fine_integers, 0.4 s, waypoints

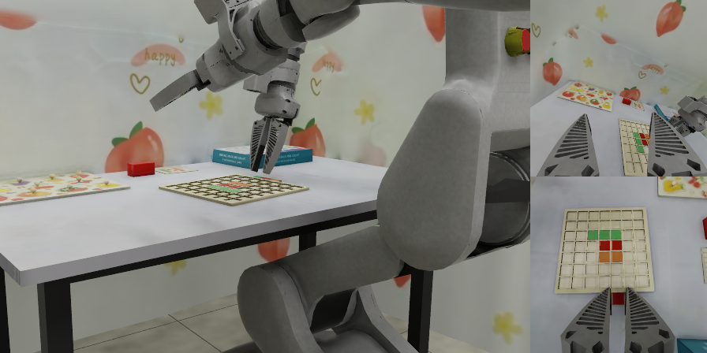R 545 -43 33, -3 29 -96, 99 14 1, 28. L 369 240 207, 94 -4 -34, 8 -94 34, 119. Camera -440 707 230, 78 -60 -18, -61 -79 1
54514,-4324,3298,-19061,-21928,-2962,2833,36873,23998,20690,23622,3914,16422,11857

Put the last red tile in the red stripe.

54736,-5084,2979,-19056,-21905,-2905,2910,36873,23998,20690,23622,3914,16422,11857
